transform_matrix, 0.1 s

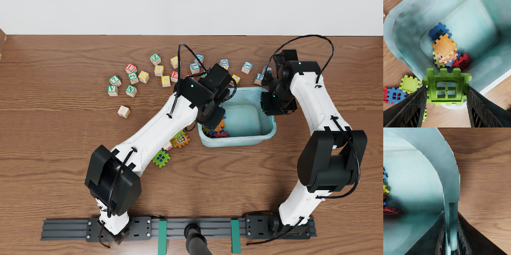R 364 -244 103, -1 1 -100, 6 -100 -1, 13. L 320 -31 160, 16 -22 -96, -55 -83 10, 50. Camera 20 37 893, 35 -2 -94, -1 -100 2
right matrix: 0.998 0.061 -0.015 0.364 0.061 -0.998 0.011 -0.244 -0.014 -0.012 -1.000 0.103; gripper: 0.013
left matrix: 0.816 -0.554 0.164 0.320 -0.517 -0.826 -0.224 -0.031 0.259 0.098 -0.961 0.160; gripper: 0.050

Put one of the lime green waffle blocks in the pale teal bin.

right matrix: 0.998 0.060 -0.016 0.363 0.060 -0.998 0.011 -0.244 -0.016 -0.012 -1.000 0.103; gripper: 0.006
left matrix: 0.842 -0.495 0.214 0.333 -0.453 -0.865 -0.218 -0.067 0.293 0.086 -0.952 0.155; gripper: 0.038
